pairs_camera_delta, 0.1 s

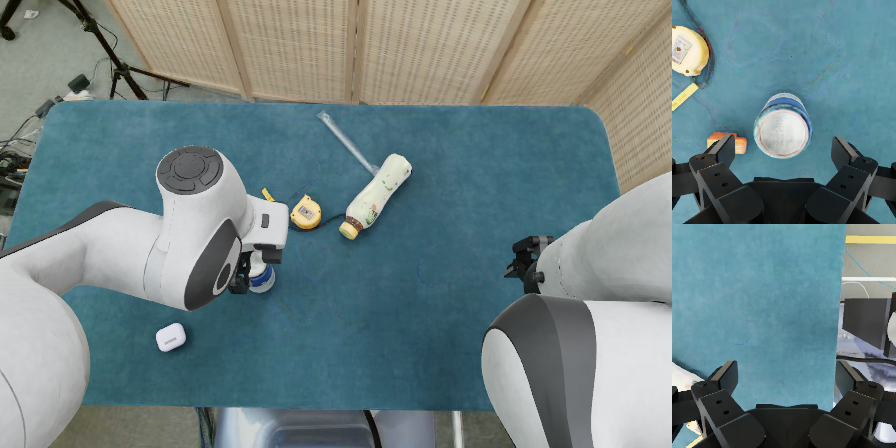R 239 111 535, 2 36 93, -1 93 -36, 85. L -158 63 738, -1 37 93, -3 93 -37, 85. Camera 855, 0 -37 -93

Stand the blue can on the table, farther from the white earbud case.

L: position x=+1 y=+12 z=+31 rotation rx=+0.2 ry=+0.1 rz=+0.0
